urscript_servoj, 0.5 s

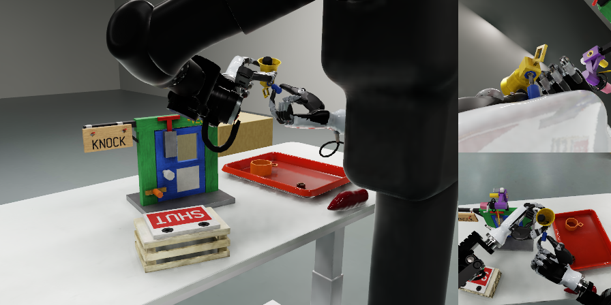R joints -4 -16 44 103 32 13 -10, 325 -28 292, 79 17 59, 25 78 -57, 13, tips -29 109 192, -38 155 214, -42 112 160, -63 117 152, -84 123 145. L joints -51 28 -6 -93 45 29 -28, 359 -38 331, -25 -96 10, 93 -21 31, 37, tips 22 115 189, 23 188 198, 32 129 148, 54 134 141, 75 138 136. Camera -334 658 391, 74 -62 -25, -64 -77 0
servoj([-0.0767, -0.2826, 0.7607, 1.7892, 0.5531, 0.2267, -0.1658]) # right
rq_move(219) # right
set_thumb([-0.029, 0.109, 0.192]) # right
set_index([-0.038, 0.155, 0.214]) # right
set_middle([-0.042, 0.112, 0.160]) # right
set_ring([-0.063, 0.117, 0.152]) # right
set_little([-0.084, 0.123, 0.145]) # right
servoj([-0.8842, 0.4827, -0.0963, -1.6301, 0.7782, 0.5102, -0.4955]) # left
rq_move(150) # left
set_thumb([0.022, 0.115, 0.189]) # left
set_index([0.023, 0.188, 0.198]) # left
set_middle([0.032, 0.129, 0.148]) # left
set_ring([0.054, 0.134, 0.141]) # left
set_little([0.075, 0.138, 0.136]) # left

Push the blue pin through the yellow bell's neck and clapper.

servoj([-0.0401, -0.2911, 0.7851, 1.7686, 0.5931, 0.2140, -0.1914]) # right
rq_move(255) # right
servoj([-0.8842, 0.4822, -0.0930, -1.6305, 0.7785, 0.5083, -0.4953]) # left
rq_move(255) # left
set_thumb([0.022, 0.114, 0.189]) # left
